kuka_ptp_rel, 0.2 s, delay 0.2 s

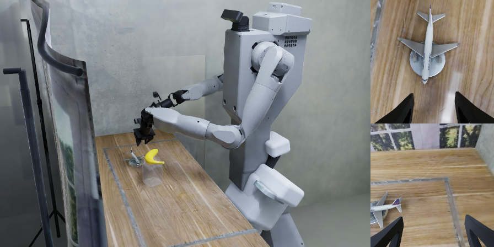R joints 26 -48 1 124 -54 -20 -33, 489 -364 227, 90 -8 -44, -9 -100 0, 69. L joints 30 5 -40 -79 -39 46 73, 598 -130 143, 10 -43 -90, -99 -17 -3, 45. Camera 1013 1698 936, -32 -88 -34, -94 34 0

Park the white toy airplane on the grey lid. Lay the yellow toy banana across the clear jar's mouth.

R: GRIP(69.9)
L: PTP_REL {A1 -6.37, A2 -1.77, A3 3.83, A4 -5.11, A5 -2.20, A6 -0.26, A7 -1.65}
L: GRIP(45.4)
